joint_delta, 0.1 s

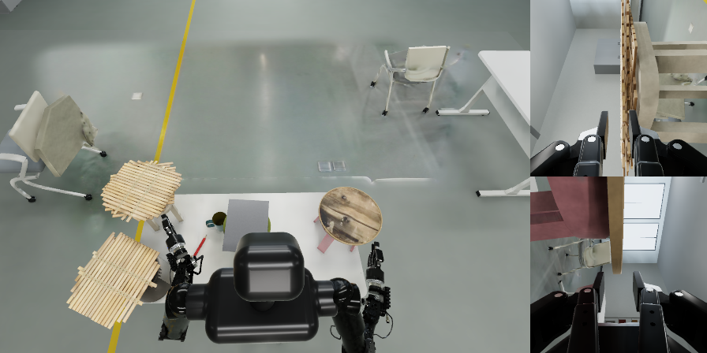R joints -33 -8 114 74 -64 22 37, 250 -527 250, 97 -26 0, 0 0 100, 31. L joints 12 5 -86 -92 62 32 -14, 392 445 277, 87 49 1, 0 0 -100, 22. Camera -95 5 1431, 52 -3 -85, -2 -100 2

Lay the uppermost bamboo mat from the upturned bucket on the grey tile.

R500500500500500500500501 L563481507440506520490501
